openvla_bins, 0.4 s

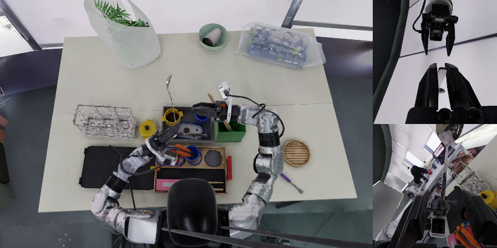R 29 -46 883, -99 -9 10, 12 -32 94, 41. L -29 12 910, 74 -61 -28, 14 -26 96, 10. Camera 1103, 0 -37 -93

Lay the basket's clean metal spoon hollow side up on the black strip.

128 128 128 128 128 128 129 135 129 133 135 120 130 0
